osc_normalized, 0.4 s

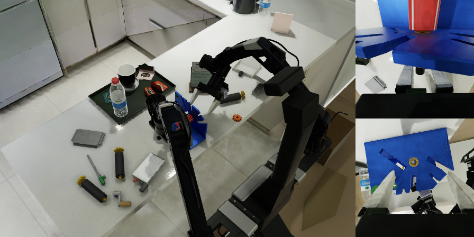R 405 -83 109, -7 74 -67, -99 5 16, 98. L 426 115 75, 24 -19 -95, -97 0 -24, 24. Camera -235 649 1148, 48 -45 -75, -69 -73 0

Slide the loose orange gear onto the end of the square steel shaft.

[0.000, 0.000, 0.000, 0.000, 0.000, 0.000, -1.00, 0.007, -0.004, -0.013, -0.320, -0.054, -0.160, 0.53]
